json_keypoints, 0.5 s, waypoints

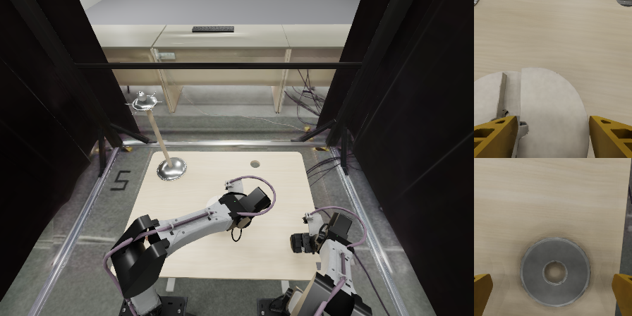R 220 -316 42, 40 4 -91, 9 -100 -1, 94. L 327 -30 127, 66 18 -73, 20 -98 -6, 55. Camera -43 -57 830, 64 2 -76, 2 -100 -1
{"right": {"points": [171.3, -320.8, 151.2, 214.4, -258.9, 41.9, 225.0, -372.1, 41.2]}, "left": {"points": [248.2, -51.7, 214.7, 334.7, -66.9, 124.8, 319.7, 6.3, 129.1]}}

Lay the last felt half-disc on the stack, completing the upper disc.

{"right": {"points": [171.2, -320.6, 151.1, 214.3, -258.8, 41.8, 224.8, -371.9, 41.0]}, "left": {"points": [236.2, -50.5, 211.5, 327.8, -41.1, 132.7, 318.7, -8.1, 133.5]}}
